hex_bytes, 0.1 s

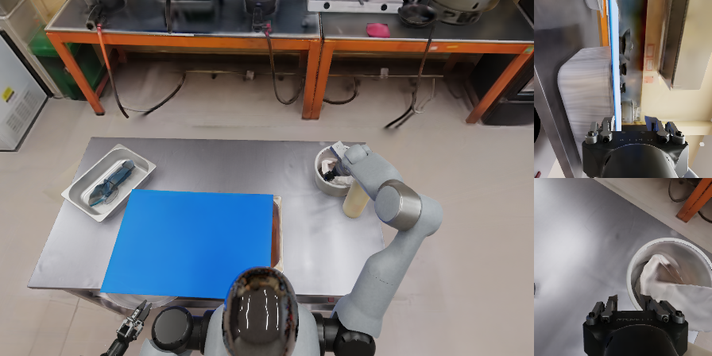R 254 1099 713, -14 92 38, 83 -10 55, 38. L -408 1111 208, 43 0 90, 1 -100 0, 53. Camera 1304, 0 84 54, 100 0 0

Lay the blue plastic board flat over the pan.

800800800800800800A1880B78C81F8047FE80B79F
